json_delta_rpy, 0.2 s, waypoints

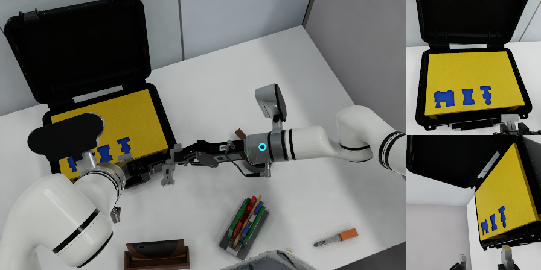R 397 -55 181, 36 87 -35, -8 -35 -93, 8. L 401 51 219, 53 -16 -83, -10 -99 13, 19. Camera 90 12 841, 45 -17 -88, -35 -94 0

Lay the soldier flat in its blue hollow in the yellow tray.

{"right": {"position": {"x": 0.2, "y": -0.1, "z": 0.0}, "rotation": {"roll": 0.0, "pitch": 0.0, "yaw": -0.1}, "grip": 0.00}, "left": {"position": {"x": 41.4, "y": -2.1, "z": -29.9}, "rotation": {"roll": 4.0, "pitch": -0.2, "yaw": 3.5}, "grip": 0.09}}
